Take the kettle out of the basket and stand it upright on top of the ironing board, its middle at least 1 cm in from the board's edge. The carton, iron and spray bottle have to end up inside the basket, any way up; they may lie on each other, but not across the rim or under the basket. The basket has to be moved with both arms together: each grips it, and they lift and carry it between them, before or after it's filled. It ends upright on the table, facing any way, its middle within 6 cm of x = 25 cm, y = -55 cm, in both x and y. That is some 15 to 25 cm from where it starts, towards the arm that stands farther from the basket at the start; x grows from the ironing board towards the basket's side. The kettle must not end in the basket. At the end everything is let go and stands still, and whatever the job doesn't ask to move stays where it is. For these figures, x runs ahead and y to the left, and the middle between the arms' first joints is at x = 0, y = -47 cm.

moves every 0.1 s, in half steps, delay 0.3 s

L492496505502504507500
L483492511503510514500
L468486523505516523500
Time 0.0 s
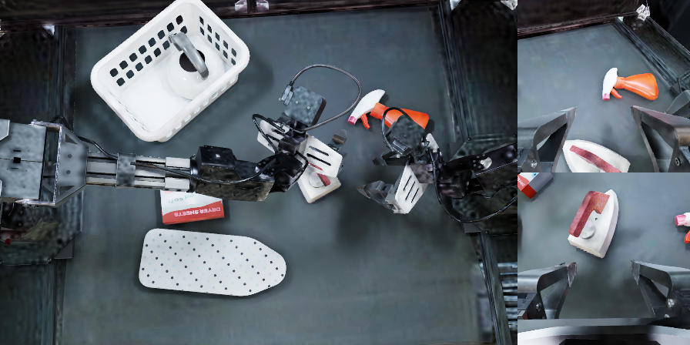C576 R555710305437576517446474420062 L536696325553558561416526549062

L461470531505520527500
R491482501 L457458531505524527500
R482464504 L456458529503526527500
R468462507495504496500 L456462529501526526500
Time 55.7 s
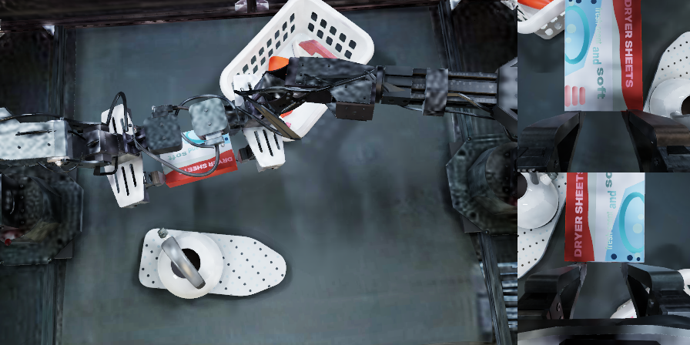C576 R494687315458590487529500404038 L467687305539592511471501596038

R520480526495492509500 L556468539502490490500
R521480531495492509500 L557468542502490490500
R528482535495488509500 L564468546502488490500
R519480524495492507500 L554468539502490490500
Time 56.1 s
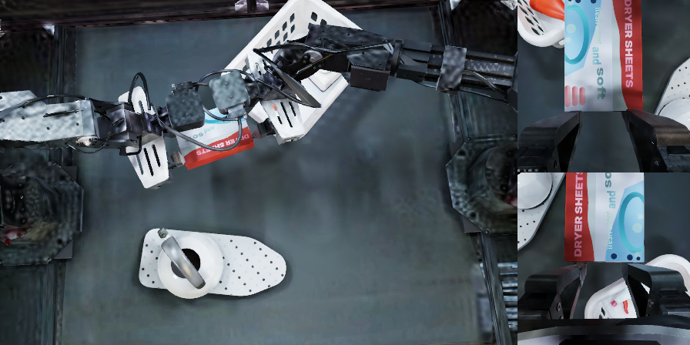C576 R500686324457589484534499406038 L473687312537592514464500593038

R521480529494492506500 L555468541501490492500
R528484534494488506500 L564468546501488492500
R518484521493492508500 L552470540503490491500
R520482526493492508500 L553468541503490491500
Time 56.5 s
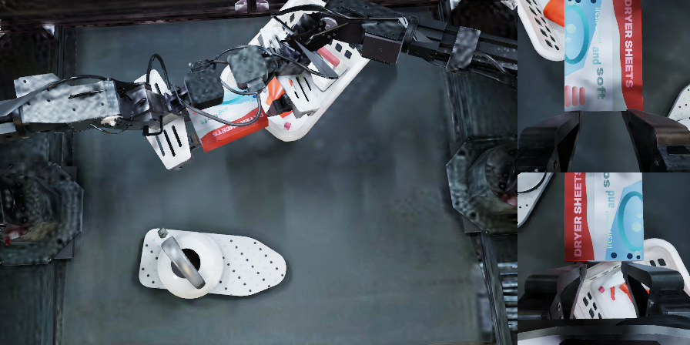C576 R504686331458589481539499408038 L479686318535592515459501591038

R527482531495486509500 L561468548503488492500
R519482519495492507500 L552468540503490492500
R519482524495492507500 L552468544503490492500
R525482530493486508500 L559468549503488492500
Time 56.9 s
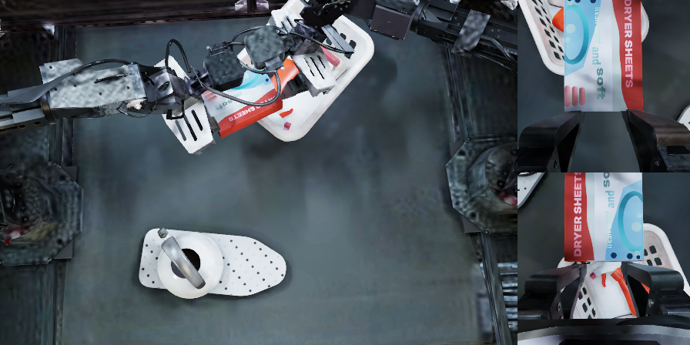C576 R511685341458588477546499411038 L487686325533593517452501588038

R533482544493484508500 L567468560503484492500
R530484551493484508500 L568468565503484492500
R528490551493482508500 L565474566502482494500
R526494552493480508500 L565480566501480496500
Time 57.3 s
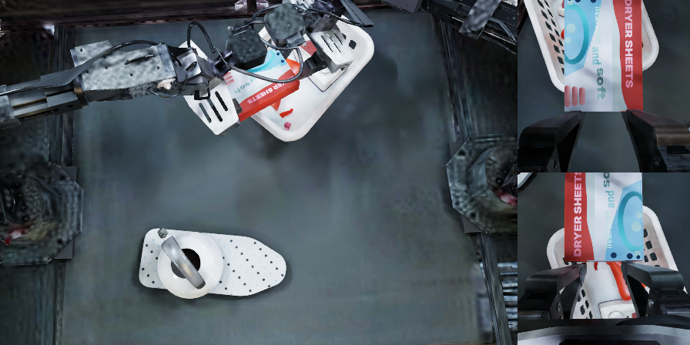C576 R518685350458587473552499414038 L495685333531593519446501584038

R509494527495486509500 L545476546504486495500
R508506520495488509500 L540490542505490493500
R509520522495486507500 L542502547505488493500
R506542519494490506500 L537522545505490493500
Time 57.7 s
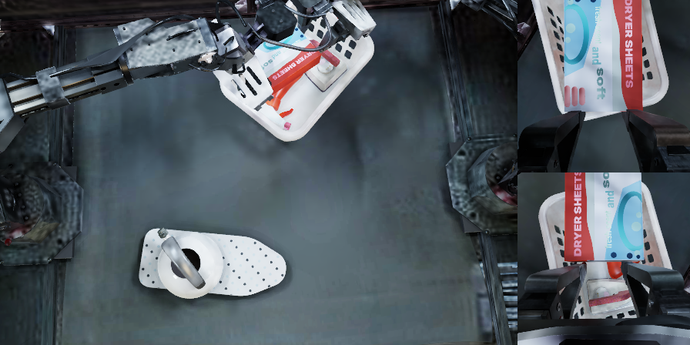C576 R526686361460586468559498419038 L504686342527594521438500578038

R500554511494496506500 L529536538505496491500
R493564495494498504500 L518544528505498491500
R487564483494498504500 L511544517503498492500
R483546477494498504500 L509528510503498492500
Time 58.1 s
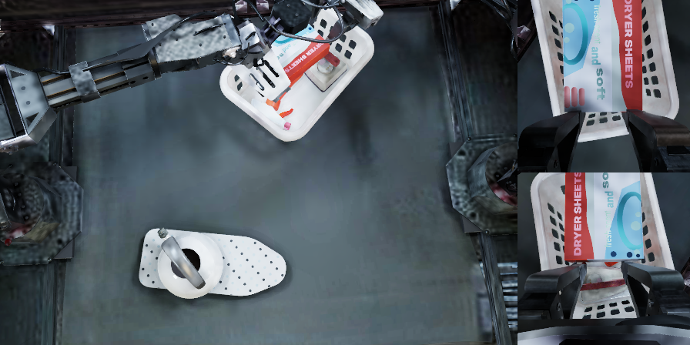C576 R530693368460586467563499422038 L509693347526594523435500576038

R483538477494498504500 L507520511505498493500
R481534476494496504500 L507516511505500493500
R483530477494496504500 L507512511505500493500
R483524477494496504500 L507508509503498492500
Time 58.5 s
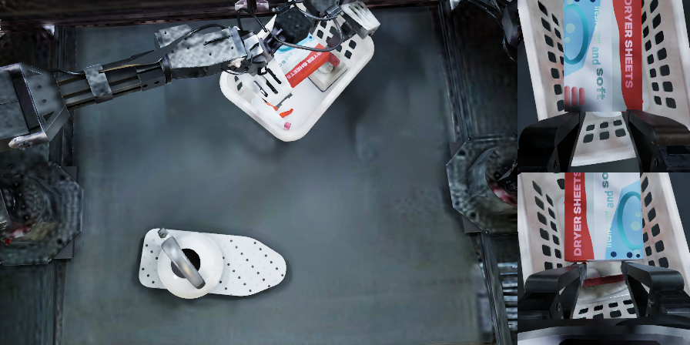C576 R530704368460586467562499422038 L509703348526594523435500576038

R484512475494496504500 L507498511503498492500
R482510474494498504500 L507492511505498493500
R483510477494498504500 L507490511505498493500
R483510477494496504500 L507492511505500493500
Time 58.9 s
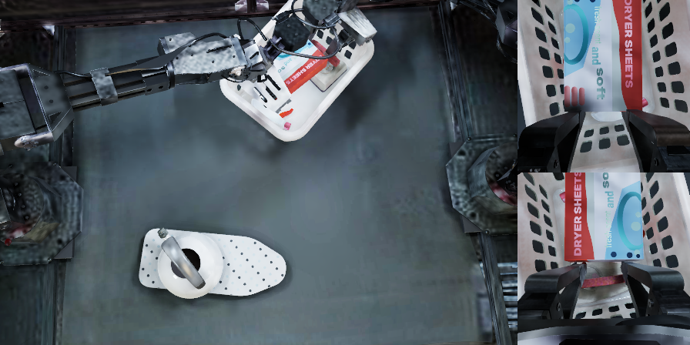C576 R530708368460585467563499422038 L509708348526594523435500576038

R484510475492496504500 L507494509503500492500
R483510477493496502500 L507492509503500492500
R483508477495498502500 L507492511502498494500
R483504477494498504500 L507486511504498495500
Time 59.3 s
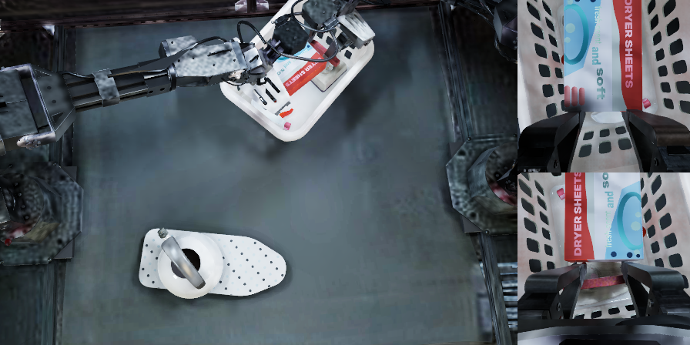C576 R530711368460585467563500422038 L509711348526594523435500576038

R484502473495496502500 L509482512505500493500
R485500476495496502500 L509476512505500493500
R485502476495496502500 L509476512505498493500
R485502476495496502500 L509476512505498493500
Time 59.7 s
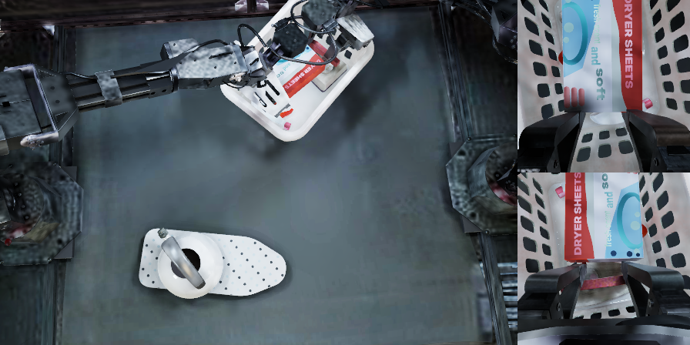C576 R530712368459585467563500422038 L509713348526594522435500576038

R486502474493496502500 L509478512505498493500
R486502474493496502500 L509474512505500493500
R485502476495496502500 L509474510503500492500
R484500475495496502500 L509476510503498492500
R485502476495496502500 L510474512505498493500
R492498480493496502500 L502472505505500493500
R500496487493496502500 L496470501505500493500
R503488491495498502500 L492460499505500493500
R506480496 L493446495503498491500
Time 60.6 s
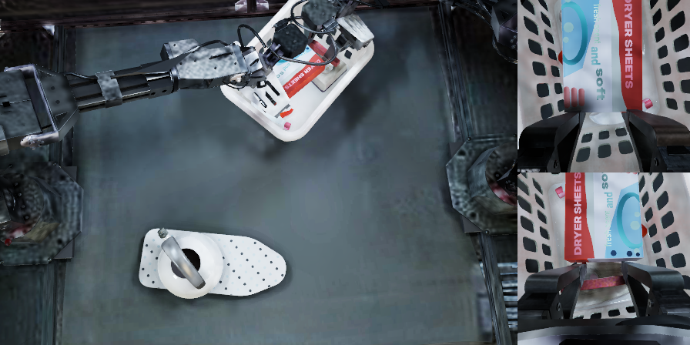C576 R530712368459585467563500422038 L509714347526594522435500576038

R506454500 L495420496503498491500
R508430503 L498400495503500491500
R516402510 L489380494503500492500
R524386515 L486362497505500491500
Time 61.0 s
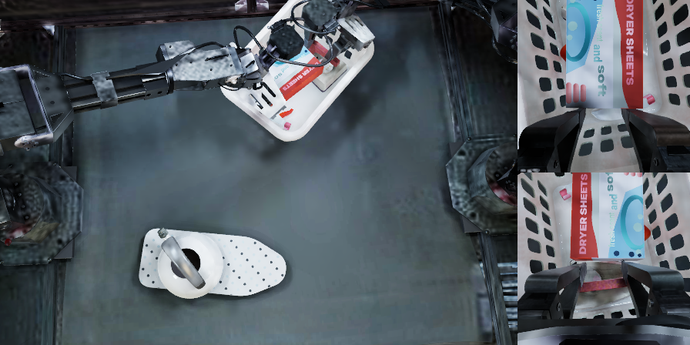C576 R530712367460584464564498423038 L507713347526594523434500576038

R539386516501500503504 L474360497505500491500
R548392513 L464364493503502491500
R547410513501502503506 L463382495503502491506
R543422511 L464398500505500491506
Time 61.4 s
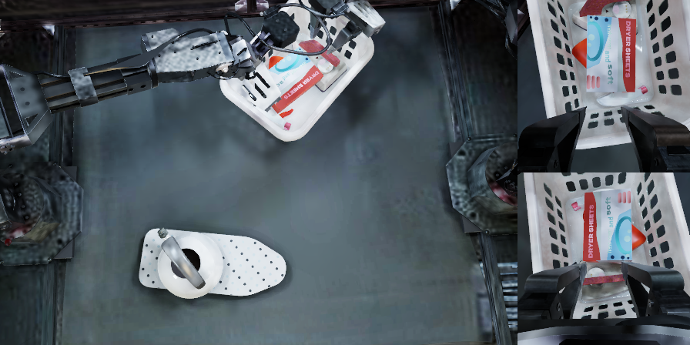C576 R534696368460584463565497424039 L503697345525594523434499575038

R525448507 L478426503505500491500
R513468505 L490448503505500491500
R505480504 L497460503505500493500
R503482503 L499464504503500492500
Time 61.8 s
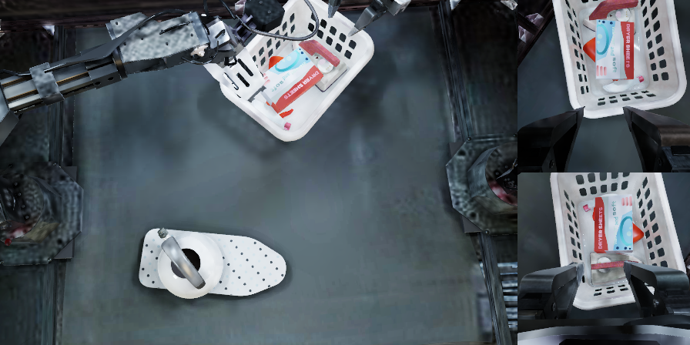C576 R540685369460584463564497423045 L497685344526594523434500575043

R503482503 L499464504503500492500
R503482503 L498464506505500493500
R503486503 L499470502504500495500
R499492502 L501480503
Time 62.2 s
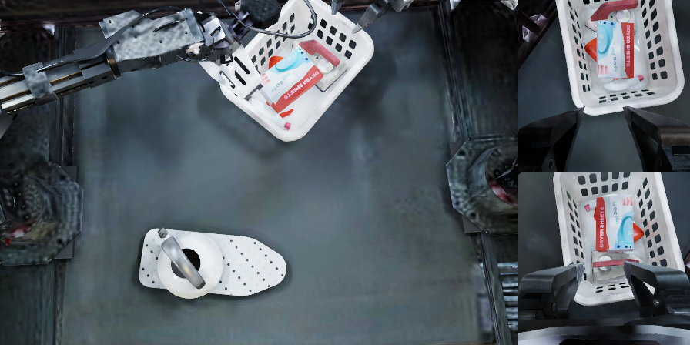C576 R541685369460584463564497424045 L497684344526594523434500575043

R499494502 L501490503
L502496501
hold
hold
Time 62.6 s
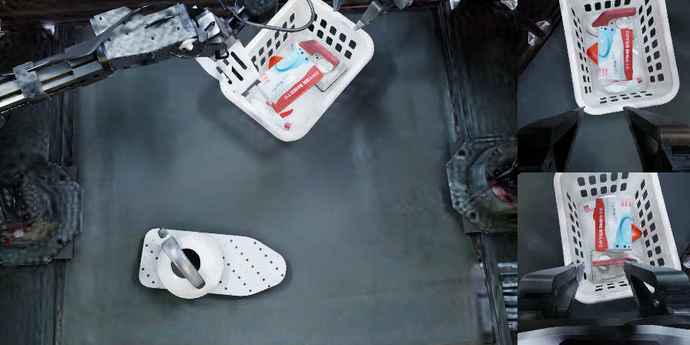C576 R541683370459584464564498423045 L497681344528593524434501575043

hold
hold
hold
hold
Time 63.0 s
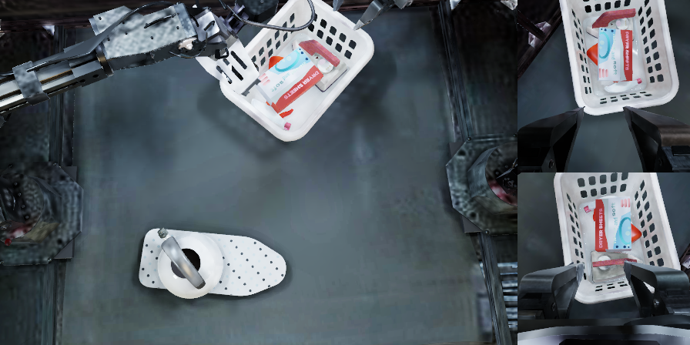C576 R541683370459584464564498423045 L497680344528593524434500575043

hold
hold
hold
hold
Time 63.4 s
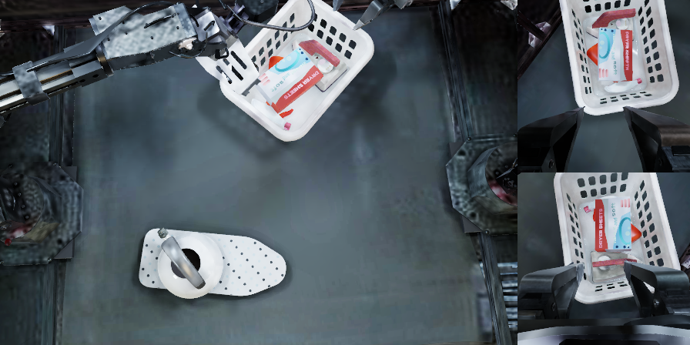C576 R541683370459584464564498423045 L497680344528593524434500575043

hold
hold
hold
hold
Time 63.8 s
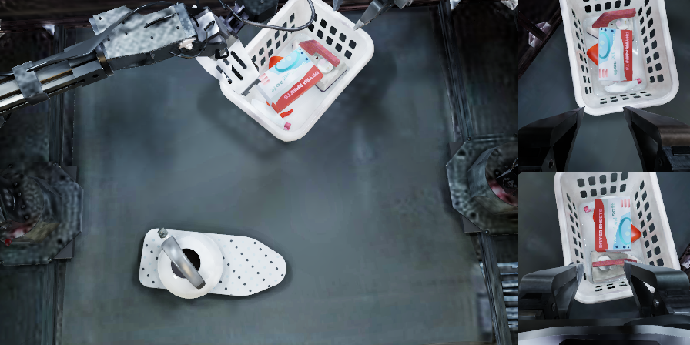C576 R541683370459584464564498423045 L497680344528593524434500575043

done
